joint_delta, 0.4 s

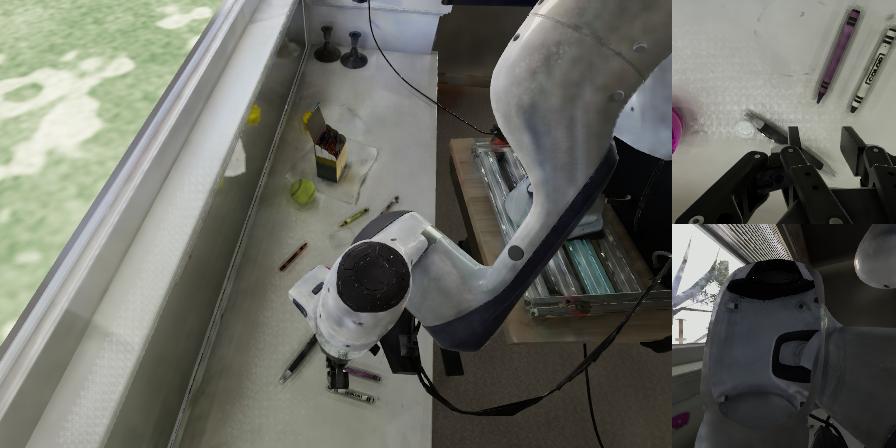R joints 32 23 1 -120 -10 149 43, 518 324 78, 13 -1 -99, 3 100 0, 38. Camera 517 452 721, -3 -52 -85, -100 6 0

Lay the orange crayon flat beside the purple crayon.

R392441532441539499246501
